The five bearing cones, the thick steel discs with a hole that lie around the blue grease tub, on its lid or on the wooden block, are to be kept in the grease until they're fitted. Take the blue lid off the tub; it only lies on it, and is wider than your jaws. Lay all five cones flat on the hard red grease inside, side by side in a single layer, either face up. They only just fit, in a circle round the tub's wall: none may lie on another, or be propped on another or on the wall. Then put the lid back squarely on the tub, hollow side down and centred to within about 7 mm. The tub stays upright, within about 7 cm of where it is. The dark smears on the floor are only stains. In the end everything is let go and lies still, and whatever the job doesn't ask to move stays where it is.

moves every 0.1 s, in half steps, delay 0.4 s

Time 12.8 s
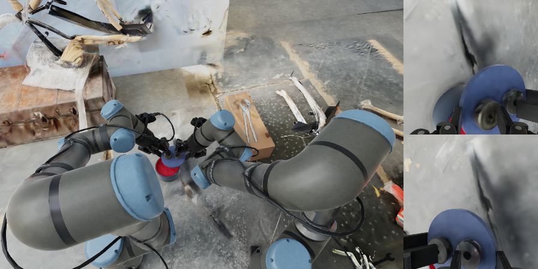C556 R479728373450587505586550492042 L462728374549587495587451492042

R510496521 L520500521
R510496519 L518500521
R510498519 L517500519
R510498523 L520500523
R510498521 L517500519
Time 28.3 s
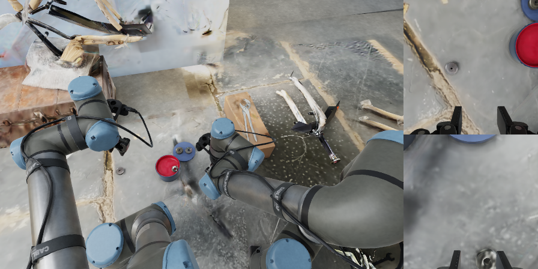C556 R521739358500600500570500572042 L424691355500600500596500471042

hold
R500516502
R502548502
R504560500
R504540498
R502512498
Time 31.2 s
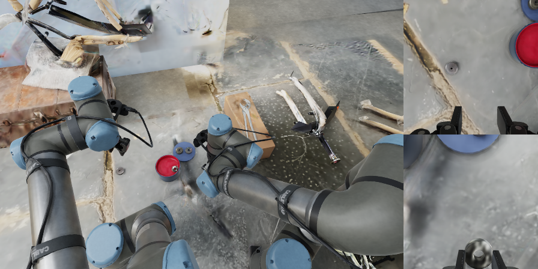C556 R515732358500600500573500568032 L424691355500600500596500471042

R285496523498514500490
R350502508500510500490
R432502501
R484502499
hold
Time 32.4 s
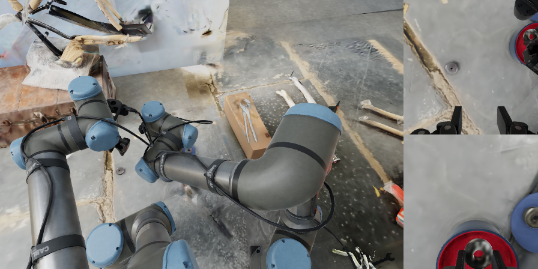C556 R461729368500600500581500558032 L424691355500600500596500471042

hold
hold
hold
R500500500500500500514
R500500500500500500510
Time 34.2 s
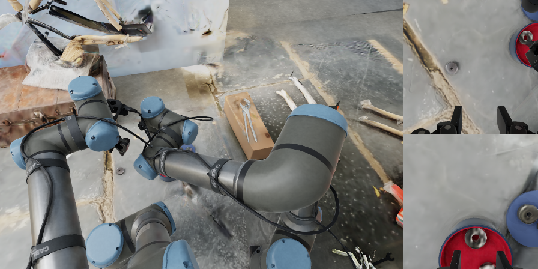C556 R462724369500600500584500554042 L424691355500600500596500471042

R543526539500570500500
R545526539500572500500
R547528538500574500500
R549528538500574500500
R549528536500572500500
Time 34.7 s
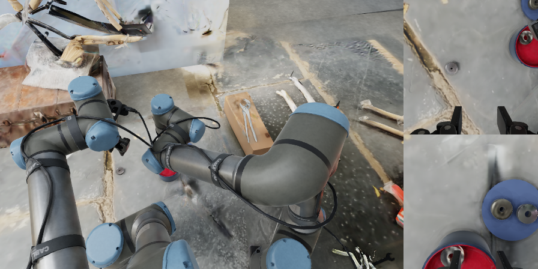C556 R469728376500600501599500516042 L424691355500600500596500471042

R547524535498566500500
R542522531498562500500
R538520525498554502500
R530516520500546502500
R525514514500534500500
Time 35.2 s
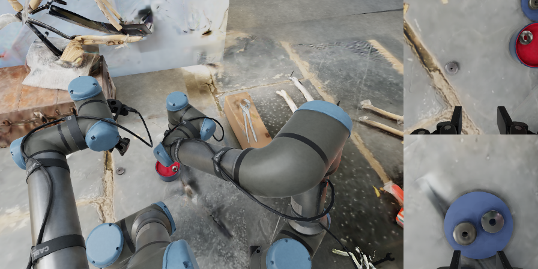C556 R479734385501600501591500459042 L424691355500600500596500471042

R515508509500520500500
R508506503500508500500
R502502500
R502502500
hold
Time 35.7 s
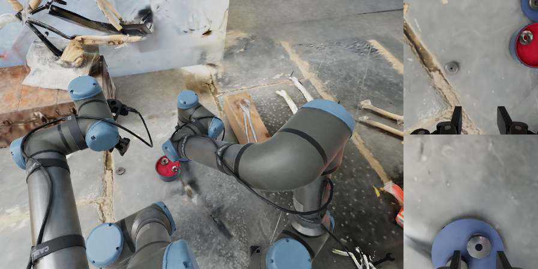C556 R486738390500600500570500428042 L424691355500600500596500471042

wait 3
R500518500
R502548500
R502560500
R502538500
R500512500
hold
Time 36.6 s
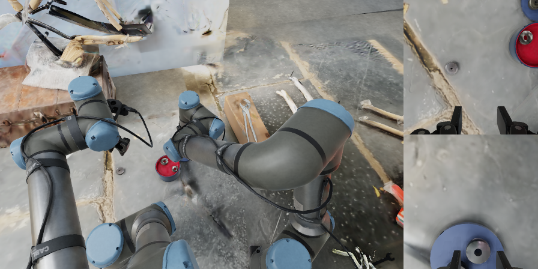C556 R487740390500600500568500427042 L424691355500600500596500471042

hold
hold
R500500500500500500475
R500498500500500500475
R500498500500500500476
R500498500500500500485
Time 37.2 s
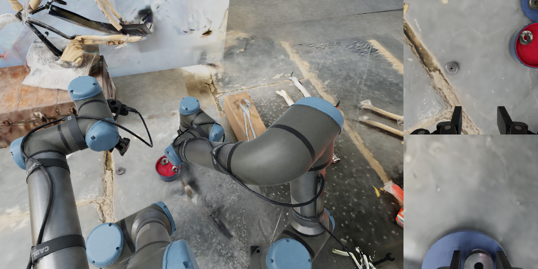C556 R487746390500600500568500427042 L424691355500600500596500471042

R500482500500500500485
R500464500500500500485
R482436475
R464422449
R450412430
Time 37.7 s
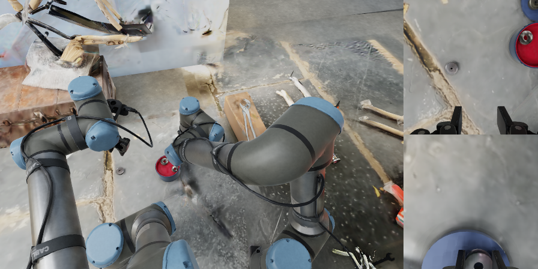C556 R487746390500600500568500427032 L424691355500600500596500471042

R452414429
R471444456
R487474483
R498498502
hold
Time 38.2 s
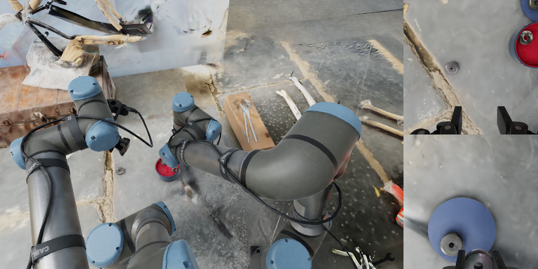C556 R482731381500600500568500427032 L424691355500600500596500471042

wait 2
R498500496500496500490
R491502489500484500490
R480504475500468500490
R471504464500452500490
R466504454500440500490
R464506449500430500490
R464506445500428500490
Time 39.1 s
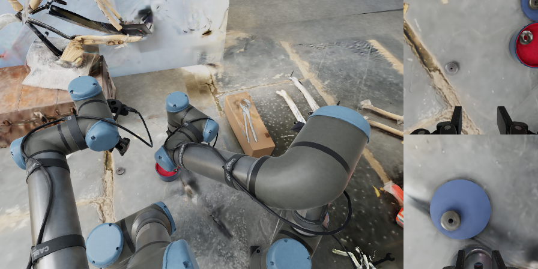C556 R478726376500600500573500431032 L424691355500600500596500471042

R464506445500428500490
R468504448500434500490
R472504454500440500490
R479502463500454502490
R486502477500470502490
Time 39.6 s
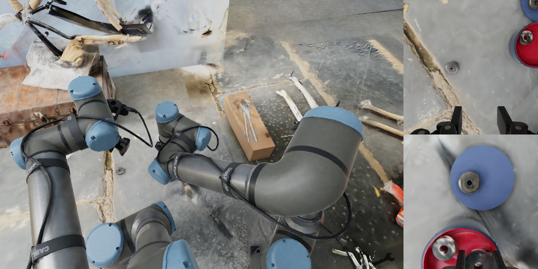C556 R471728366500600500597499474032 L424691355500600500596500471042

R493500488500488502490
R498500496
hold
hold
hold
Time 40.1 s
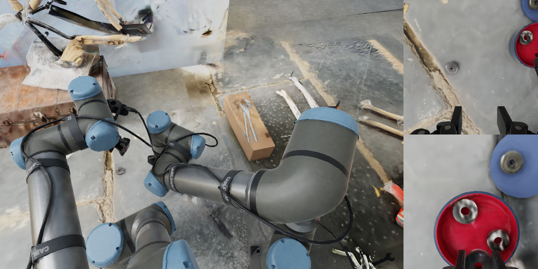C556 R466729358500600500599500512032 L424691355500600500596500471042

R500512498
R500538498
R500550498
R500534498
R500512500
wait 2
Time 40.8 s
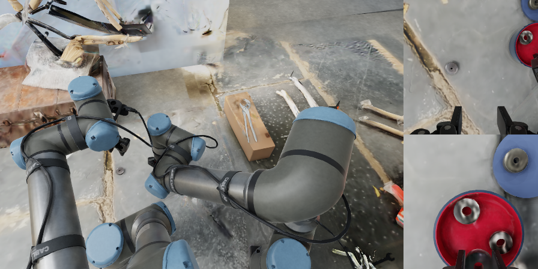C556 R465733357499600500599501512032 L424691355500600500596500471042

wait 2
R500500500500500498514
R500500500500500498510
R500450500500500500510
R500402500
R500412500
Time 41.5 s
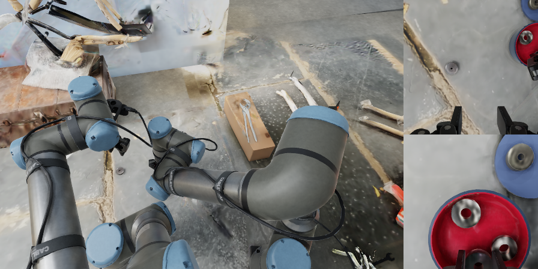C556 R465735357500600500599500512032 L424691355500600500596500471042

R500462500
hold
hold
hold
R514496505498504506500
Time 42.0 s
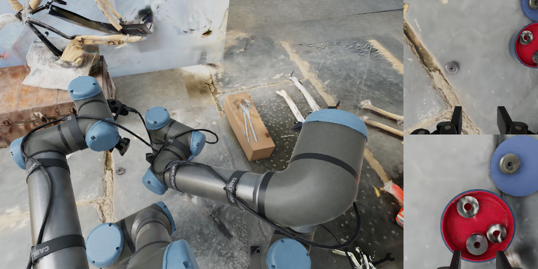C556 R465723357500600500599500512042 L424691355500600500596500471042

R553488514494512523500
R604474520491522545500
R638460517495528561500
R647450503501528566500
R630450490506522558500
R589462485507514540500
R540482493505506518500
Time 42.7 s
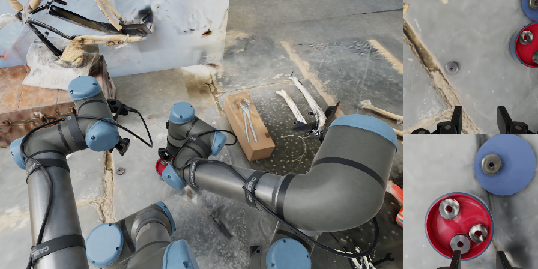C556 R477720360482598497598519503042 L424691355500600500596500471042

R510496499
hold
hold
hold
L496508506
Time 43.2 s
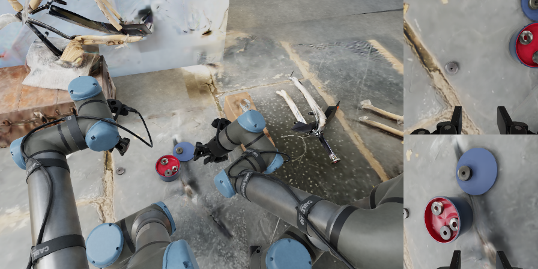C556 R498712358450587505586550492042 L424691355500600500596500471042

L487528517
L474560532
L463592541
L455616546
L455630540
L458636529
L465634517
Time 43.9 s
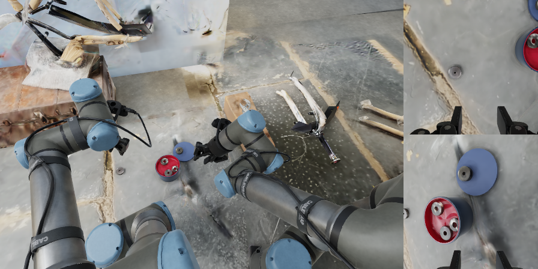C556 R498712359450587505586550492042 L421697359500600500596500471042

L472624506
L480606498
L487580493
L493550492
L498522496
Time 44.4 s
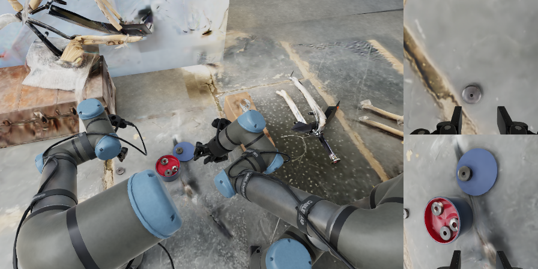C556 R499712359450587505586550492042 L412727366500600500596500471042

L500506498
hold
hold
hold
L500518500
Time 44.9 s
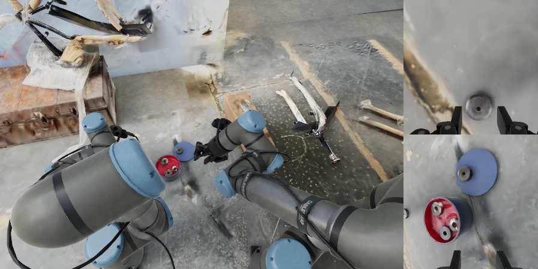C556 R499712359450587505586550492042 L410740366500600500596500471042

L500548498
L500560498
L500540498
L500512500
hold
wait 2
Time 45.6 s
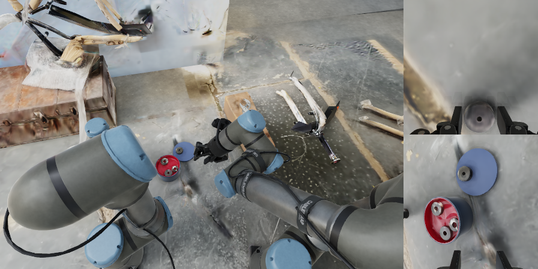C556 R499712359450587505586550492042 L410747365500600500596500471042

L500500498500500500476
L500500498500500500476
L500500500500500500478
L500500500500500500483
L500482500500500500483
L500464500500500500483
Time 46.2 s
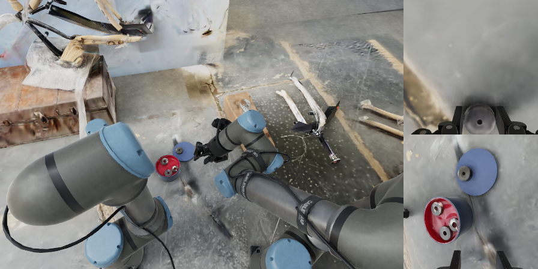C556 R499712359450587505586550492042 L410748365500600500596500471037

L530436500500508500490
L560424497500516500490
L584414496500522500490
L582414496500522500490
L552446498500514500490
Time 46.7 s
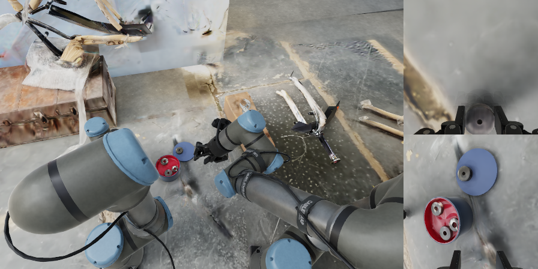C556 R499712359450587505586550492042 L410744365500600500595500470035

L520476500502506500490
hold
hold
hold
hold
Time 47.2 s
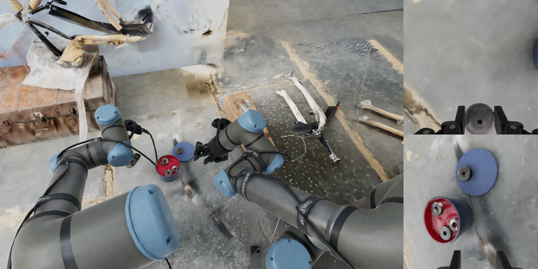C556 R499712359450587505586550492042 L425728364500600499591500457035

L516500503500510500490
L555502506500534500490
L605502506500566500490
L640502499500590500490
L652502488500598500490
L635502480500588502490
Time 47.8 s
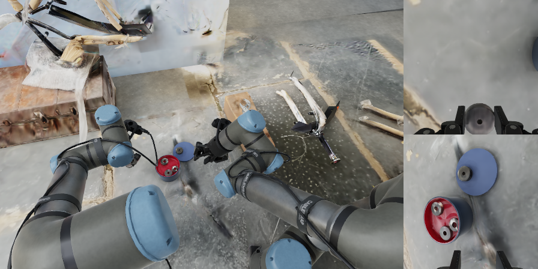C556 R499712359450587505586550492042 L427728364500600500589500454035

L591502483500560502490
L541500491500526500490
L510500499
hold
hold
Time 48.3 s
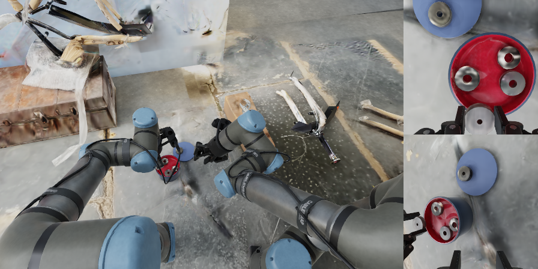C556 R499712359450587505586550492042 L456729362500600500542500409035

hold
L498512502
L498536500
L498546498
L500532498
L500510500
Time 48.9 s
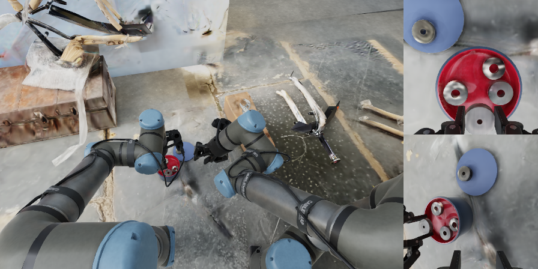C556 R499712359450587505586550492042 L459729361500600500536500407035

hold
hold
hold
L500500500500500500514
L500500500500500500508
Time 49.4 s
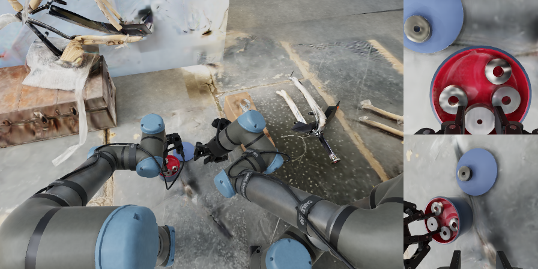C556 R499712359450587505586550492042 L459735361500600500536500407035

L500468500500500500508
L500436500
L500410502
L500410500
L500442500
L500476500
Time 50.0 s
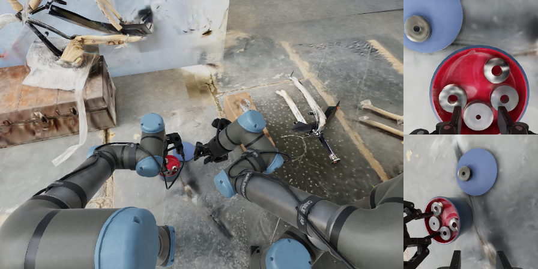C556 R499712359450587505586550492042 L459732361500600499536499407043

hold
hold
L505504514
L518518547500492500500
L537540589500482500500
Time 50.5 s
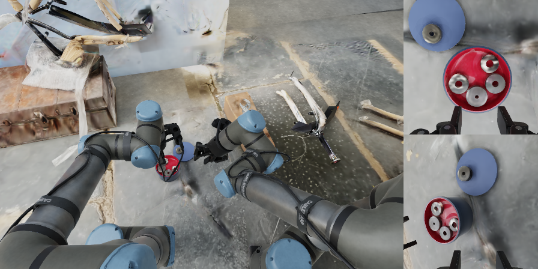C556 R499712359450587505586550492042 L459719361500600500536500407042

L555566616500474500500
L565584619500474500500
L564586601500476500500
L547564567500484500500
L522532530500492500500
L507508508
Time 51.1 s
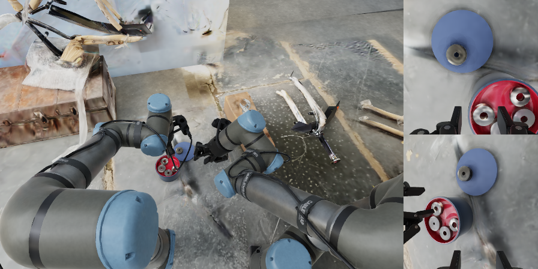C556 R499712359450587505586550492042 L466727377500600500546500411042

hold
hold
hold
L500516502
L500546500
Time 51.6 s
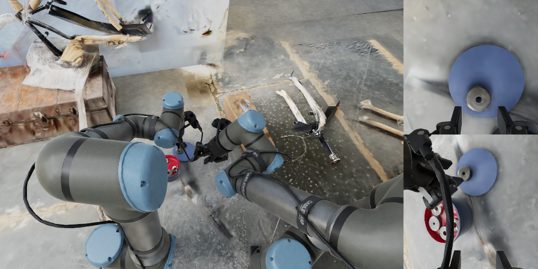C556 R499712359450587505586550492042 L474738388500600500554500416042

L500560496
L500540496
L500512498
hold
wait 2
L500500500500500500475
